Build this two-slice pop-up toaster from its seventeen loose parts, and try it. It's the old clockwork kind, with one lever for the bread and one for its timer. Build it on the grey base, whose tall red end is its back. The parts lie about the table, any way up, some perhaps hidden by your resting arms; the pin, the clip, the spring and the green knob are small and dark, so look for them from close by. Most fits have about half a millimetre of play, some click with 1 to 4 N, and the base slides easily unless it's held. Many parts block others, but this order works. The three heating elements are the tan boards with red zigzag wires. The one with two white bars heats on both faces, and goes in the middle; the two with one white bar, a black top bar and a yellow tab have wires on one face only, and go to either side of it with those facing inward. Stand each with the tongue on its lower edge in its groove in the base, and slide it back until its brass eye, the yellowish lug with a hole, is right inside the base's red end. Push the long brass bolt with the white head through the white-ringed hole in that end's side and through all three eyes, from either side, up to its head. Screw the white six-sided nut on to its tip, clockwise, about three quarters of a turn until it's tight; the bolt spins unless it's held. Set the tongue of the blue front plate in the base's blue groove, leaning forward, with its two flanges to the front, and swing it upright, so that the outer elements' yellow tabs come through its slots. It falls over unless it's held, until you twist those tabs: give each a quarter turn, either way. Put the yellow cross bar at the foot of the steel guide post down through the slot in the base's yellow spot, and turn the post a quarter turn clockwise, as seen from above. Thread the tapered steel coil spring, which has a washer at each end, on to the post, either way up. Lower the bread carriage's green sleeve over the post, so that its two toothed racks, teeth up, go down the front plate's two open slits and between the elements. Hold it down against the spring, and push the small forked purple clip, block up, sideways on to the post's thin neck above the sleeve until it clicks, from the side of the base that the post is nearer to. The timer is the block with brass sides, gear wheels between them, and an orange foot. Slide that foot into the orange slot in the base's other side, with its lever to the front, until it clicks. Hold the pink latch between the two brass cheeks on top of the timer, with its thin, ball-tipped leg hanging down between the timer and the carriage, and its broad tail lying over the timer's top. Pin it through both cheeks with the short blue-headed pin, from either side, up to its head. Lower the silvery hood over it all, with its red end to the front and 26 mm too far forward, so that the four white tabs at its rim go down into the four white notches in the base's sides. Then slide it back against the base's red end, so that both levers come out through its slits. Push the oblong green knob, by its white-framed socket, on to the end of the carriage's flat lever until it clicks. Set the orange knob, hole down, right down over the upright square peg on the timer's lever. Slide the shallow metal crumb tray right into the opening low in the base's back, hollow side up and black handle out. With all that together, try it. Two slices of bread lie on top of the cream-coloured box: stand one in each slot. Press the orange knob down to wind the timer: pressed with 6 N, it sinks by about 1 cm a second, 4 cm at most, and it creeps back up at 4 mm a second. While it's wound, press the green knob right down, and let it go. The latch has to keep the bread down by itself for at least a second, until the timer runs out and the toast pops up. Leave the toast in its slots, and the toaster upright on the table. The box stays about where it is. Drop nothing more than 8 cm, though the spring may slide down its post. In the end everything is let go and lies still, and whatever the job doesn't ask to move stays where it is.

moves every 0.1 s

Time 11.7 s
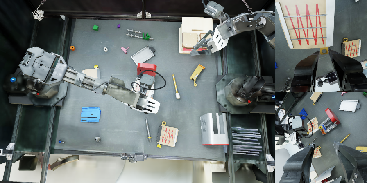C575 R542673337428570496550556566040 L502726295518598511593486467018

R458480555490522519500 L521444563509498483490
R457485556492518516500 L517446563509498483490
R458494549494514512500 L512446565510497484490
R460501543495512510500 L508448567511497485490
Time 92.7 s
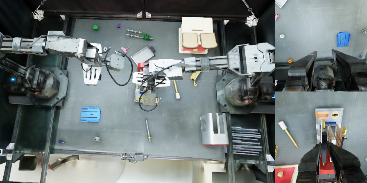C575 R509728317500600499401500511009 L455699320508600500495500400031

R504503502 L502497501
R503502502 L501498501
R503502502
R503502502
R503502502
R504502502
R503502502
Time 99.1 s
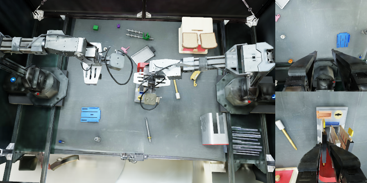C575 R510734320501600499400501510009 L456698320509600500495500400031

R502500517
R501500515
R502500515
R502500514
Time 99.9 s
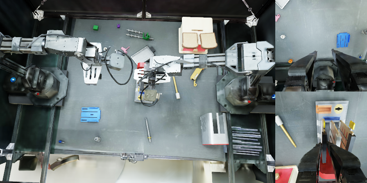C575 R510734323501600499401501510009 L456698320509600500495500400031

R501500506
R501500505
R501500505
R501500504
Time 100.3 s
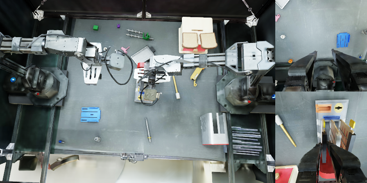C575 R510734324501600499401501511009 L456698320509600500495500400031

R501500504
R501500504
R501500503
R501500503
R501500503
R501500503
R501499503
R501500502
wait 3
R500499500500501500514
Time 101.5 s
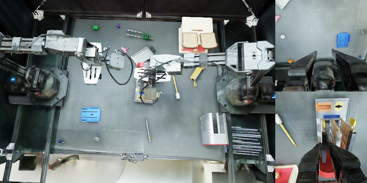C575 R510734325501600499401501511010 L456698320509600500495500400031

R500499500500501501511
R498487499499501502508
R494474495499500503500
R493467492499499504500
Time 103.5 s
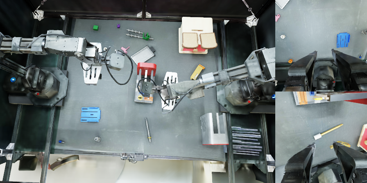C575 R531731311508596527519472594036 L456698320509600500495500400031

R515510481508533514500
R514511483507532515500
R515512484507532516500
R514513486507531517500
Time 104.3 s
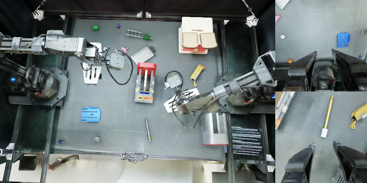C575 R542741308500591542592483535036 L456698320509600500495500400031

R509516494503520516500
R508517496502515513500
R506517497501512511500
R504518499501507507500
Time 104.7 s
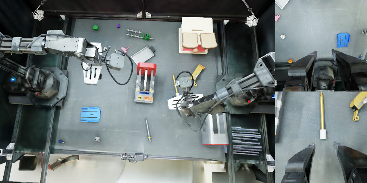C575 R545746309496589545599497514036 L456698320509600500495500400031

R504518500500503504500
R503513498
R501507496
R501504496
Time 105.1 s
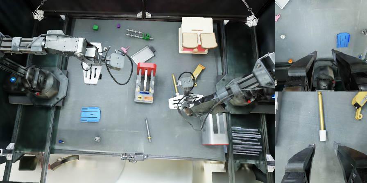C575 R545749309494589545599502511036 L456698320509600500495500400031

R501503496
R501503496
R501503496
R501503496
R501503496
R501503496
R501503496
R500503495
R501503496
R501503496
R500504497501498500500
R500506499501497500500
R500508499
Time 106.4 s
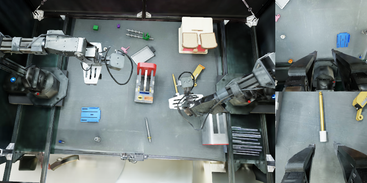C575 R545750310493589545599502512036 L456698320509600500495500400031

R500510500
R500508499
R500509499
R501509500
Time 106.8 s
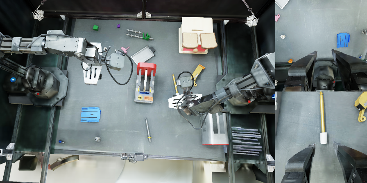C575 R545752311492589545599502513036 L456698320509600500495500400031

R501508499
R501506498
R501504497
R501503497
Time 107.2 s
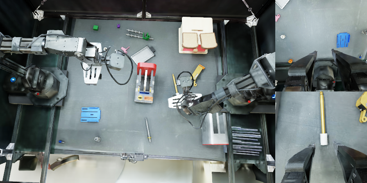C575 R545753311492589545599502513036 L456698320509600500495500400031

R501503496
R501503497
R501503497
R501503497
R501503496
R501503496
R501502496
R501503496
R500502496
R501502496
R501502496
R500501496
R500501496
R501501497
R501501497
R501501497
R500501496
R501501497
R501501497
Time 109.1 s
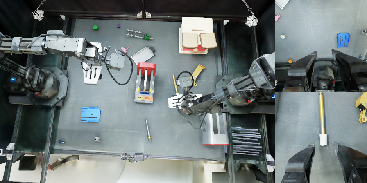C575 R545754311493589545599502513036 L456698320509600500495500400031

R500501496
R500501497
R500501497
R500501497
R501501497
R500501497
R501501497
R501501497
R501501497
R501501497
R500501497
R500500498
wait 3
R500502499
R499504500
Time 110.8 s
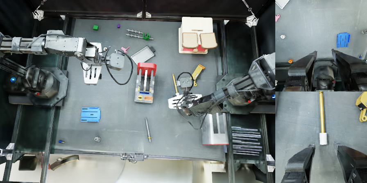C575 R545754311493589545599501513036 L456698320509600500495500400031

R499506501
R498506502
R499507504
R500508506
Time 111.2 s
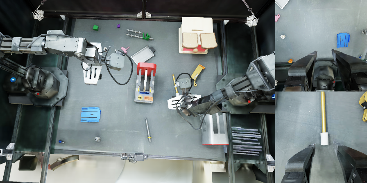C575 R545756311492589545599501515036 L456698320509600500495500400031

R500508507
R500507508
R500506507
R500505506
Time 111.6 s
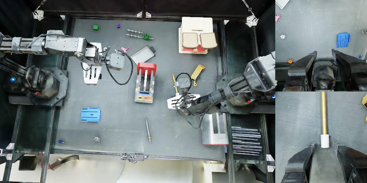C575 R544759312492589545599502515036 L456698320509600500495500400031

R500503505
R500502504
R501501504
R501500504
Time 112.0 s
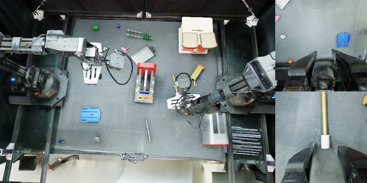C575 R544759312492589545599502515036 L456698320509600500495500400031

R501500505
R501500505
R501500504
R501500504
R501500504
R501500504
R501500504
R501500504
R501501503
hold
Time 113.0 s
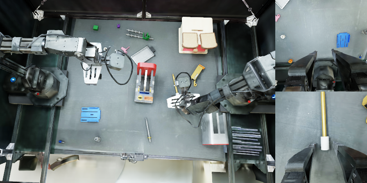C575 R544759313492589545599502514036 L456698320509600500495500400031

hold
hold
R500500501501500500464
R500500501501500500464
R501500500500500499478
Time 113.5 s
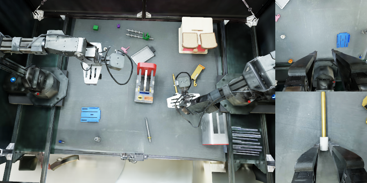C575 R544759313492589545599502514017 L456698320509600500495500400031

R501500499500500499484
R501500499500500500484
R500500499500500500484
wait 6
R500486501500498498490 L512508499496504495500
R500472503499496497490 L525516498491508489500
R503461508495492495490 L542526505488509479500
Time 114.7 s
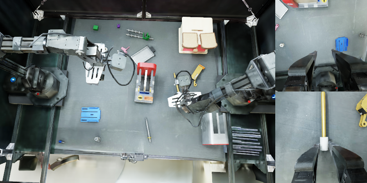C575 R546755314495589544598496518016 L462700319518598492487495401031

R505457511491488494490 L554532510487509472500
R508463513487483493490 L559531524491503468500
R510469513486480494490 L558527535494498467500
R511476513486478496490 L547524542499493472511
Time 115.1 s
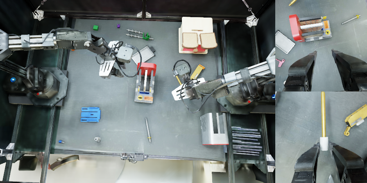C575 R550743319497596529590490542016 L482709327553583481477492403033

R512480512486477498490 L537523545502490478511
R509483511488476502490 L526523538503490485506
R507485511489476505490 L520524533503490490500
R504486511491475508490 L514523521502493495500
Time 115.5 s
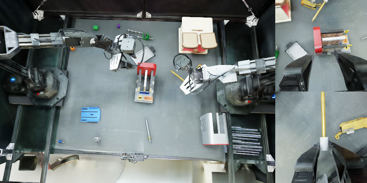C575 R555738323491599512572498570016 L493716340570571490486500401041

R503485512493475511490 L510522513501495498500
R500486513496476514490 L504516506
R498487514499476515490 L501510502
R495488515503477517490 L499507501
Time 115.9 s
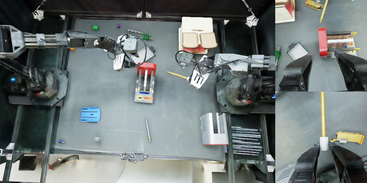C575 R556735327475597502544510589016 L495719342571570493489501401041

R494488516505477517490 L498506500
R492491516507480516490 L497505500
R491494517508484515490 L497505500
R489499515509488513490 L498504500
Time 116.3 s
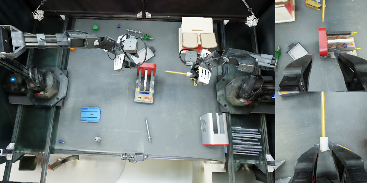C575 R555733332460592501520508598016 L495719342571570493489501401041

R489502514508491511490 L498504500
R489507510506495508490 L498504500
R490511509504498505490 L498504500
R492508505502499503490 L498504501
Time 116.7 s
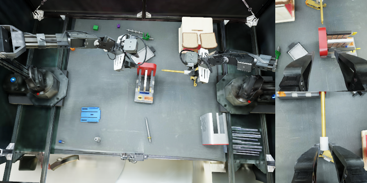C575 R553735336451587504510501599016 L495719342571570493489501401041

R495503503 L498504500
R496500502 L499503500
R496498502
R496498501
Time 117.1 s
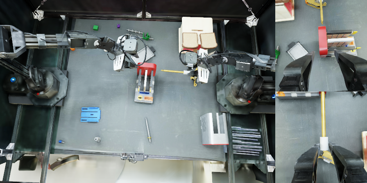C575 R552737336451587504510501600016 L495720342571570493489500401041

R496498502
R496498502
R496498502
R497498501
R497498501
R497498501
R497498502
R497498501
R497498501 L500502501
R497498501 L500505501
R497498502 L502506501
R497498501 L504505500
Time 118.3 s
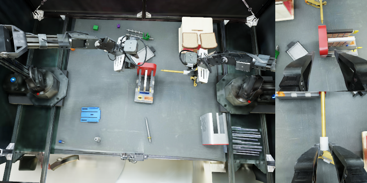C575 R552737336451587504510501600016 L495722342570571493489500401041

R497498501 L504504500
R497498501 L505502500
R497498501 L506502499
R497498501 L506501499
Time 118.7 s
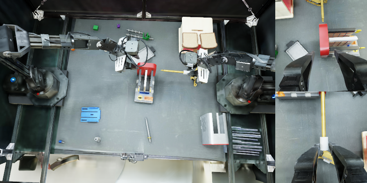C575 R552737336451587504510501600016 L496725342570571493490500401041

R497498501 L506498499
R497498501 L505496499
R497498501 L505495499
R497498501 L504494498
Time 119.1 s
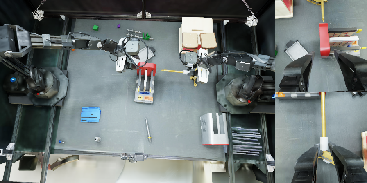C575 R552737336451587504510501600016 L496725342570571493490500400041

R497498501 L504494498
R498498501 L504494498
R498498500 L504494498
R498498501 L504494498
R498498500 L504495498
R498498501 L503496499
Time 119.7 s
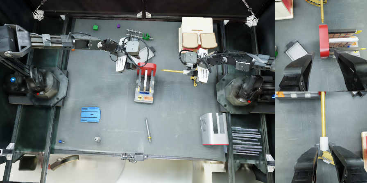C575 R552737336451587504510501600016 L497725342570571493490500401041

R498498501 L502497500
L501498499
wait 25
L502500500
L503503500
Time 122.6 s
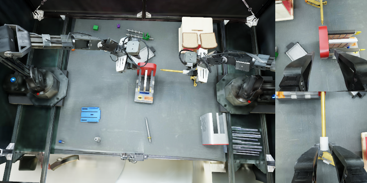C575 R551736337450587504510501600016 L497724342571570493489500401041

L505504500
L506508500
L506511500
L506512498
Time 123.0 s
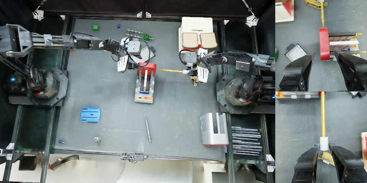C575 R551736337450587504510501600016 L499724342571570493490500401041

L506512499
L505512499
L504509499
L504509499
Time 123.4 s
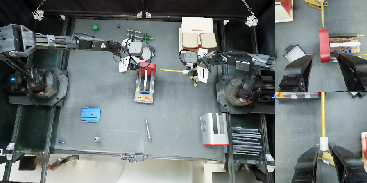C575 R551736337450587504510501600016 L500726342571570493490500401041

L505509499
L504509499
L504509499
L503509498
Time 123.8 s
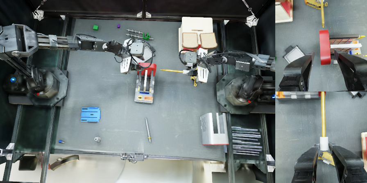C575 R551736337450587504510501600016 L501727342571570493490500401041

L502509499
L501508499
L501507500
L501506500
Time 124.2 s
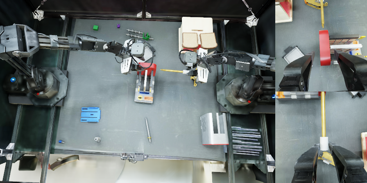C575 R551736337450587504510501600016 L502727341571570493490500401041

L500507500
L500506500
L500506500
L500506500
L500506500
L500506500
L500505500
L500503500
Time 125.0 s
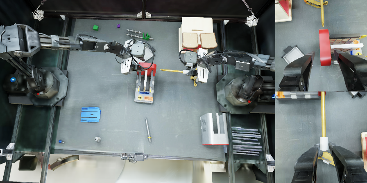C575 R551736337450587504510501600016 L502729342571570493490500401041

hold
L500501500500500501460
L500501500500500501460
L500502499500500501473
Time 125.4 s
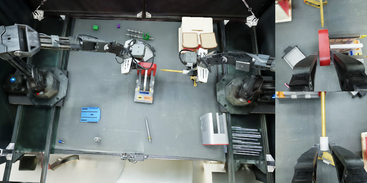C575 R551736337450587504510501600016 L502729341570571493489501401022

L500502500499499500479
L499501500499499500479
L500501500499499500479
hold
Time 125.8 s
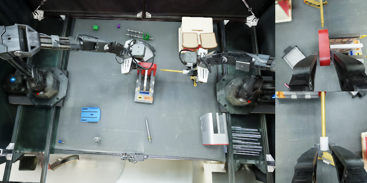C575 R551736337450587504510501600016 L502729341571571493489501401022

L499502500
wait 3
L499502500
hold
hold
R498499501
R496499501
R494499501
R493499501
R492499500
